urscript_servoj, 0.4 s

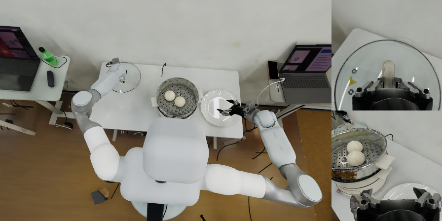R joints 37 -7 -84 103 60 -18 -38, 454 -352 273, 52 53 -67, 71 -70 -1, 90. L joints -18 -53 77 -53 -133 23 -37, 725 386 109, 46 19 -87, 39 -92 0, 22. Camera -18 -8 1359, 35 2 -94, 8 -100 1
servoj([0.6395, -0.1158, -1.4583, 1.8056, 1.0493, -0.3218, -0.6602]) # right
rq_move(1) # right
servoj([-0.3132, -0.9169, 1.3388, -0.9216, -2.3144, 0.3987, -0.6540]) # left
rq_move(192) # left

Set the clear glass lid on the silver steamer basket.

rq_move(0) # right
servoj([-0.4658, -0.7730, 1.3475, -1.2664, -2.2561, 0.5013, -0.6769]) # left
rq_move(255) # left
